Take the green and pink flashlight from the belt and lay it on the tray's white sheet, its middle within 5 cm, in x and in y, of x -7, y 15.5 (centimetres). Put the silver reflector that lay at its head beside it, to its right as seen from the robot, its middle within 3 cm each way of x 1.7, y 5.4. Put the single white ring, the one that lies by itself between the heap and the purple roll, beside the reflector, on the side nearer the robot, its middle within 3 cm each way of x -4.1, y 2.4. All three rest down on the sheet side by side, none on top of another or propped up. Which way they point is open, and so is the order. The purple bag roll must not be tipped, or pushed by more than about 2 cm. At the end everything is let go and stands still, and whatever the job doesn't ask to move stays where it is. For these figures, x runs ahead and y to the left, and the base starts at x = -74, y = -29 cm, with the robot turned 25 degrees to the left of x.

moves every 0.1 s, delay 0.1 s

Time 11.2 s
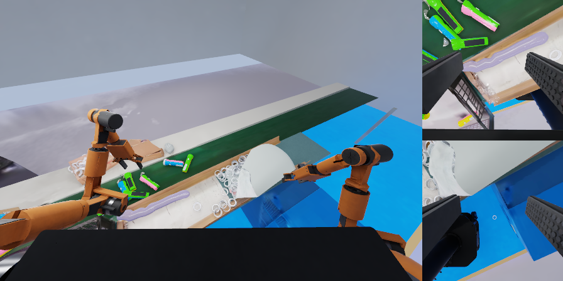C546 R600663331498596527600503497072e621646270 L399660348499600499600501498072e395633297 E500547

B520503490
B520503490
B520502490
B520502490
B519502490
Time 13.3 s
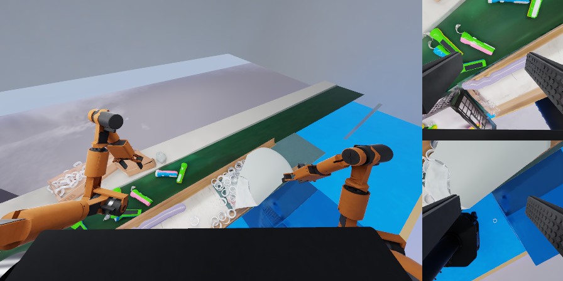C545 R599655330498596527600503497072e619638269 L398654349499600499600501501072e393627296 E500547

L495551508503475499500e502520473
L490564506503470501500e502524466
L484571502503468503500e503524462
L478576497504467504500e503524458
L474577489505468504500e503522455
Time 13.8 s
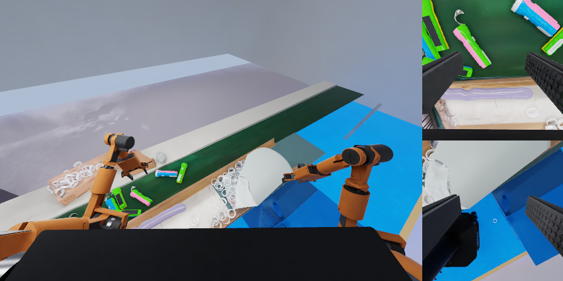C545 R599655330498596527600503497072e619638269 L392685352496600505585501553072e394637280 E500547

L472571484506472505500e502519455
L473563478505476505500e502515459
L476553478504481505500e502511466
L481540481503486504500e502507474
L490523488502492502500e501504485
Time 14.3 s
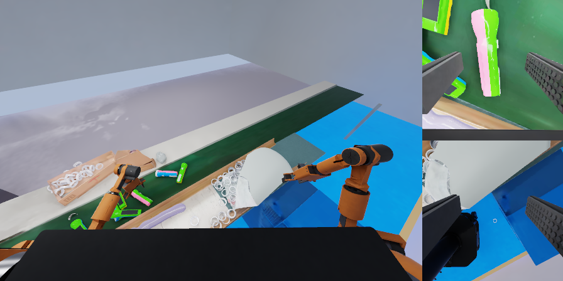C545 R599655330498596527600503497072e619638269 L379719343484598509551500586072e396646260 E500547

L496508494e500501494
hold
hold
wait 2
L502505502500500500495
L505510505500500500495
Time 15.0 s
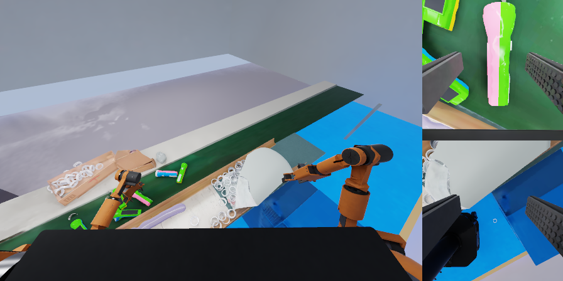C545 R599655330498596527600503497072e619638269 L377724341483598509547500588072e396647256 E500547

L505510505499501500495
L503511503
L500513501
L500513500
L500513500
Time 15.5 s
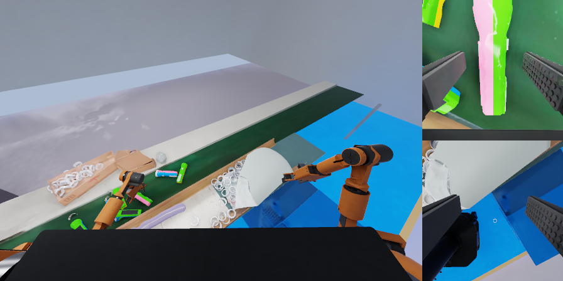C545 R599655330498596527600503497072e619638269 L378730343483598509547500588067e396646258 E500547

L500513500
L500513500
L500508500
L500502500500500500460
L500500500500499500460
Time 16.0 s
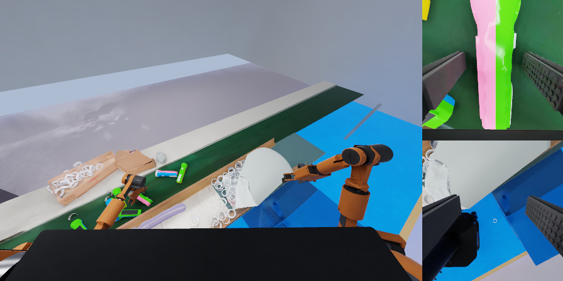C545 R599655330498596527600503497072e619638269 L378736342483598508547501588062e396646258 E500547

L500500500500499500467
L501500501500500500487
L500500500500500500490
L500500500500500500490
L500500500500500500490
L500485500
L501470499
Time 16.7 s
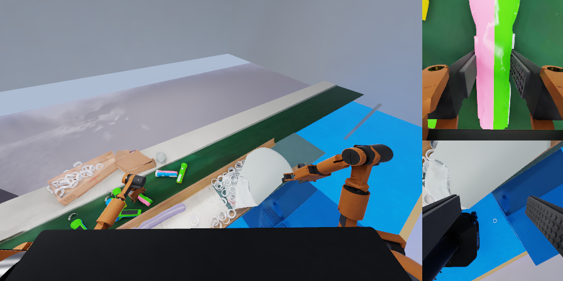C545 R599655330498596527600503497072e619638269 L378735342483598508547501588034e397647258 E500547

L507463491
L513460483
L519467474500496500490
L524471468500491500490
L525474466500490500490
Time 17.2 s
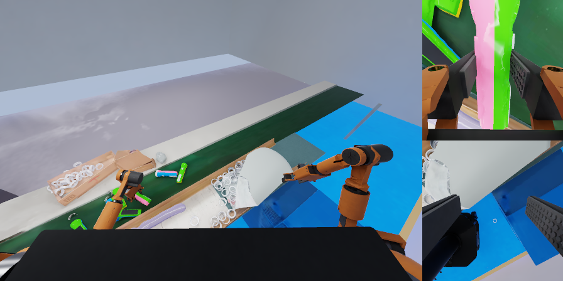C545 R599655330498596527600503497072e619638269 L384716335482598509542500591034e402648252 E500547

L526475466500490499490
L526474467500490499490
L525474467499490500490
L515485481499494500490e505500492
L504497496e492501498
